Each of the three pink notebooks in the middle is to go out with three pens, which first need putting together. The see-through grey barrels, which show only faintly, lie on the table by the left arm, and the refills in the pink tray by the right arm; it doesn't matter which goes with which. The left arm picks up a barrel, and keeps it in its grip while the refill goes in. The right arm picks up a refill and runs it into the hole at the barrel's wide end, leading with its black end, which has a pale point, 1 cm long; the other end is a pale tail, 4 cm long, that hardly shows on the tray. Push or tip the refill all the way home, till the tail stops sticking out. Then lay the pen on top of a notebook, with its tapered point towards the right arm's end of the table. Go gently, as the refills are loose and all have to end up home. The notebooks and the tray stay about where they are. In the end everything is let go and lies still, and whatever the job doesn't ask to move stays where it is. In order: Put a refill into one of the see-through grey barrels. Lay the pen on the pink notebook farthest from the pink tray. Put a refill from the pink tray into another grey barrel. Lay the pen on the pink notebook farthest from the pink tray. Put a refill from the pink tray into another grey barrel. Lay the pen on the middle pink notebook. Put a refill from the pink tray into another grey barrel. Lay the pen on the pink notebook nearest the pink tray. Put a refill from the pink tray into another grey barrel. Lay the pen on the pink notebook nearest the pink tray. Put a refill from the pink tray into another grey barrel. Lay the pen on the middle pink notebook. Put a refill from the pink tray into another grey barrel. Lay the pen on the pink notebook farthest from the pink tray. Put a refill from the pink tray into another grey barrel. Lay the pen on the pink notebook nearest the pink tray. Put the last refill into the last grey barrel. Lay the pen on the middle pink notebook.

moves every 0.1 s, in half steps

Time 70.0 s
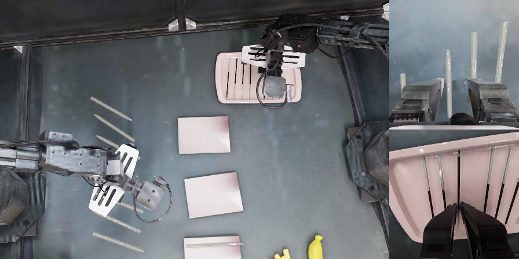C571 R546733369499600501401498511001 L454726291500600500541499591028

R498506496 L492502517
R498506496 L492500515
R498506496 L494500515
R498506496 L492500515
R498506496 L492500515
R498506496 L495500511
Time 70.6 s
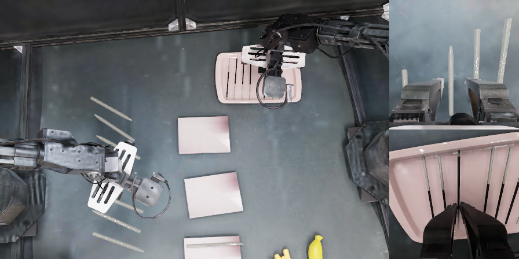C571 R546733369499600501401498511001 L454726292500600501539499592028

R498506496 L497502506
R498506496
R498506496
R498506496
R498506496
R498506496
R498506496
R498502498 L498500502
R496498498500500502499 L494500503
R494486501502500504499 L485502506
R490474503505500507499 L481506510
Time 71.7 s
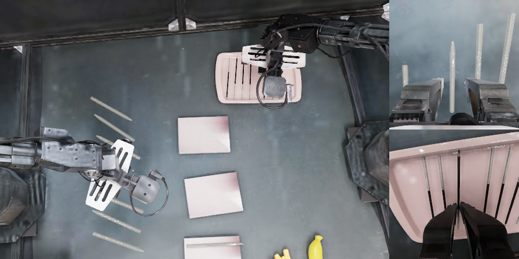C571 R546733369498600501401498511001 L452726294500600501538499592028

R485460504509498511499 L483516508
R479446508512498515499 L485526508
R473440503517492524499 L491532505
R470440497521486530499 L494538501
R465436488524482535499 L496532500
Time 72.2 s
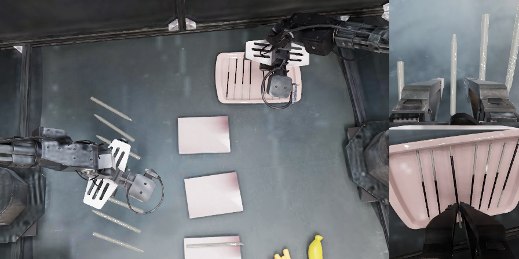C571 R542724370485598510402484506000 L450731295502600501538499592028

R462434480526480535500 L496524500
R458430475528480535500 L496516500
R457430473528482535500 L496510500
R459430473521486527500 L496508500
R461430473516490518500 L496506500
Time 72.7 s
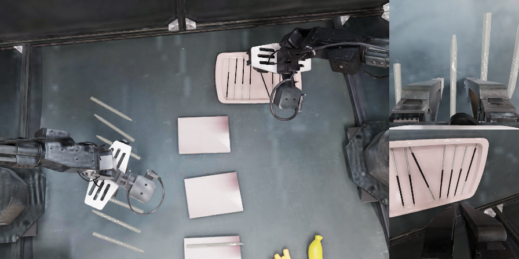C571 R535711364462589524408463490000 L450733295502600501538499592028

R474452483509494509500 L496506500
R475454485505496507500 L496506500
R473450487504498504500 L496504500
R469446487503498506500
R475458491
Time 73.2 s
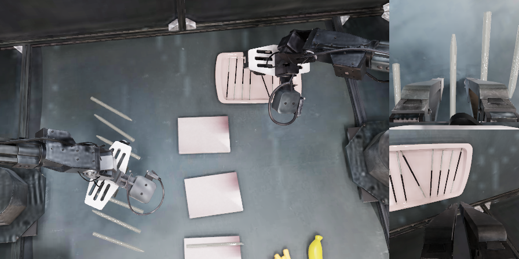C571 R532705360461589525408463488000 L450734295501600501538499592028

R476460495 L498502500500500502472
R476462495 L498502500500500502472
R476460495 L500498502502500500485
R477462493 L502496500502500498494
R478464496 L502496500500500498494
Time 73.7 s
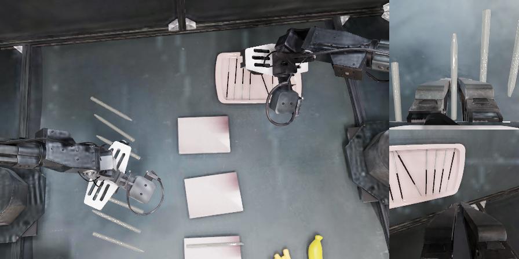C571 R530702359461589525408463488000 L449734295500600501539499592007

R480468498 L502496498500500498494
R480468498 L500496498
R480466498 L500496498
R482470498 L502494498
R484472500503500506500 L502496500
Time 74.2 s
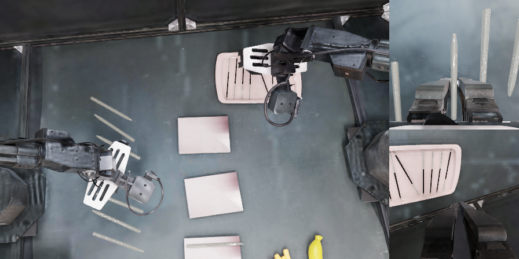C571 R529700358461589525408463488000 L449734295500600501539499592007

R486476502 L502496498
R486478500 L502496498
R486478500
R486478502
R490482501
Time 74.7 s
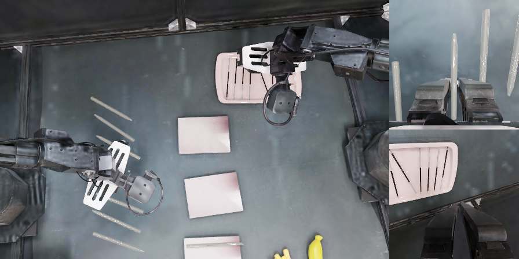C571 R527698358459588526409461487000 L449733295501600501539499592007

R494490499
R498494500
hold
hold
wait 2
R506512503497498494514
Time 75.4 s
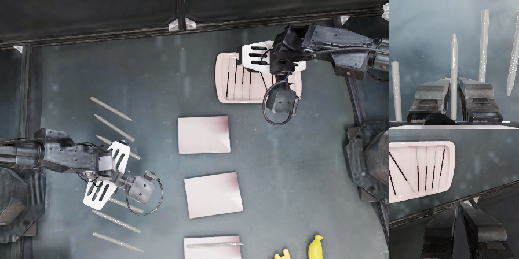C571 R527697358458587526409460487002 L449733295501600501539499592007

R509522507493496487510
R524548517489492477506
R536568524485492468500
R534560522487494472500
R534562522489494477500
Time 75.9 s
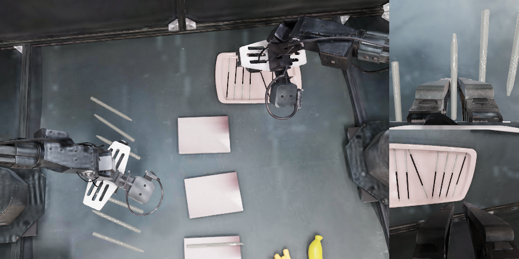C571 R531706360472594517405475483010 L449733295501600501539499592007

R538566524489492477500
R541572527487494474500
R536558520488496479500
R530550515488494481500
R525544513490494483500
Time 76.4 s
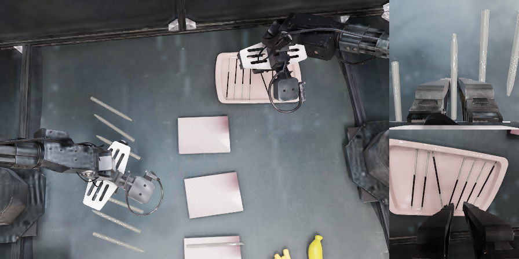C571 R537717364486599508403488479010 L449733295501600501539499592007

R525542513490496483500
R523536511492496485500
R521532510491496487500
R519526508493496489500
R515518508495498491500
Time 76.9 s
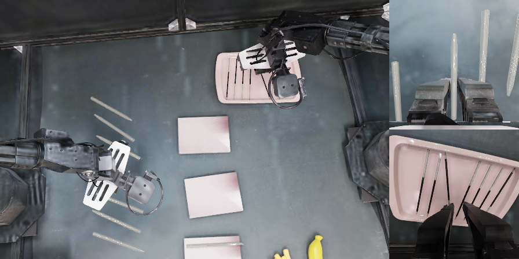C571 R540723366494600503403494477010 L449733295501600501539499592007

R513516506497498494500
R515518506495498491500
R517520506495496491500
R517520506495498491500
R516514504497498494500
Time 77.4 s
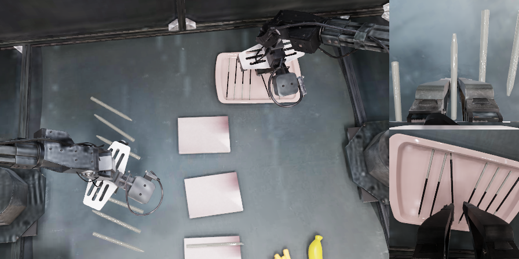C571 R541726367497600501403498476010 L449733295501600501539499592007

R512510503496498496500
R510508503
R510506503
R510506501
R510506501
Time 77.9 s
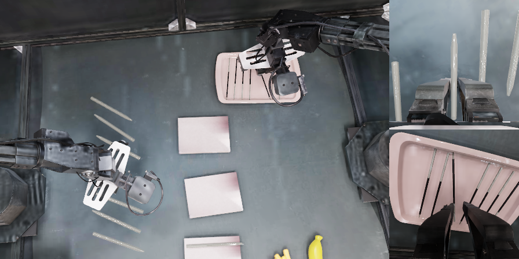C571 R542726367498600500403498475010 L449733295501600501539499592007

R508506501
R506504499
R504502498
R502502498
R502502498
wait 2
R502504500
R502506502
R503516506
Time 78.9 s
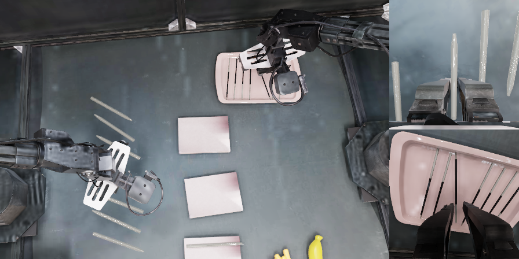C571 R542727368499600499403499475010 L449733295501600501539499592007

R503522508
R503516506
R504516502
R502516500
R502518498
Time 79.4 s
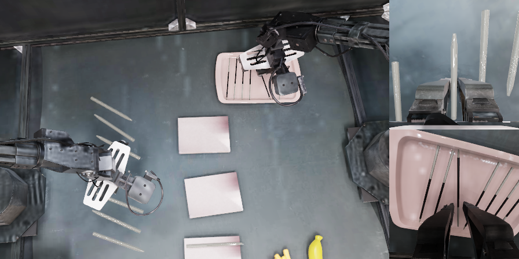C571 R543731369499600499403499475010 L449733295501600501539499592007

R502516498
R500516500
R500518500
R500512500
R502508498
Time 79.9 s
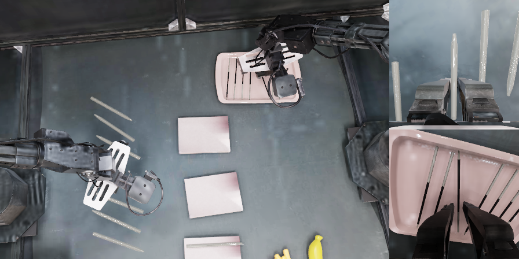C571 R543734369499600499403499475010 L449733295501600501539499592007

R502504498
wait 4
R502504498
R502502498500500500490
R502502498500500500490
R498504496
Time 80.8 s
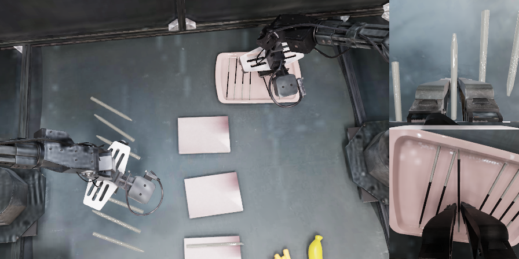C571 R543734369499600499403499476003 L449733295501600501539499592007

R498504498
R498504498
R498504498
R498504498
R498504498
R498504498
R498504498
R498504498
R498504498
R498504498
R498504498
R498504498
R498504498
R498504498
R498504498
R498504498
R496498498 L502496502
R496494500502500500498 L504492502500500498494
R492480503506500505498 L514478504501500490494
R485468506507498509498 L520466504502500486494
R481454504511498513498 L526460503506504483494
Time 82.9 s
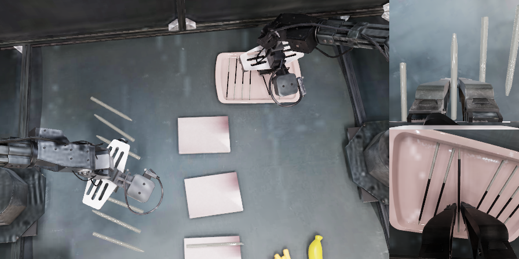C571 R543732370496600502403497476003 L451729295506600502539496592007

R479444504512498517498 L528458503508506481494
R474438495517498526498 L532458506515516477494
R467434486522496535498 L536460506523524478494
R460426477526494541498 L540464506528528481494
R455422471526494541498 L542466507530530483494
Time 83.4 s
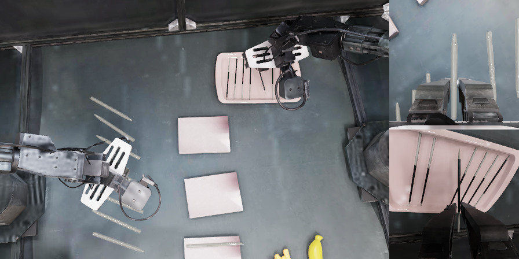C571 R537719369475596516406480472003 L458721296521597514549477584007

R466442476519496528498 L534474506521522488494
R469444474517496526498 L535472508521520490494
R465436472519498530498 L541468509525522489494
R469442474517498528498 L536472506521518490494
R465440472519496528498 L538470504523520491494
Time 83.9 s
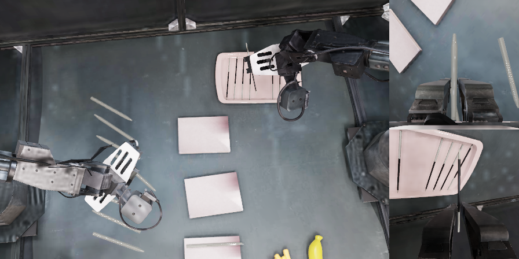C571 R531707364456586527412466467003 L465715298531591526559460570007

R465434472521496530498 L541466509527522491494
R469444474517496526498 L536472506523518492494
R465440472519494528498 L538472506527518493494
R463434472521496530498 L539470508531520493494
R467442472517494526498 L534476504525518497494
